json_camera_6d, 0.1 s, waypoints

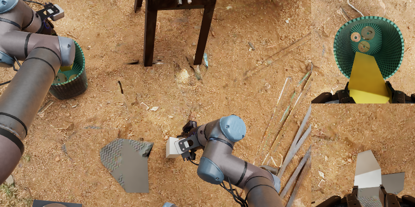R 92 148 1090, -42 25 87, -8 94 -32, 39. L -339 -200 1025, 18 19 96, -26 -94 24, 60. Camera 1307, 8 -27 -96
{"right": {"position": [0.092, 0.148, 1.090], "rotation": [0.903, 0.207, 0.377, -0.084, 0.945, -0.317], "gripper": 0.039}, "left": {"position": [-0.339, -0.200, 1.025], "rotation": [-0.949, 0.294, 0.116, -0.261, -0.936, 0.236], "gripper": 0.060}}

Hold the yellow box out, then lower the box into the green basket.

{"right": {"position": [0.092, 0.148, 1.089], "rotation": [0.905, 0.207, 0.372, -0.087, 0.945, -0.314], "gripper": 0.040}, "left": {"position": [-0.334, -0.207, 1.002], "rotation": [-0.952, 0.281, 0.118, -0.249, -0.940, 0.233], "gripper": 0.020}}
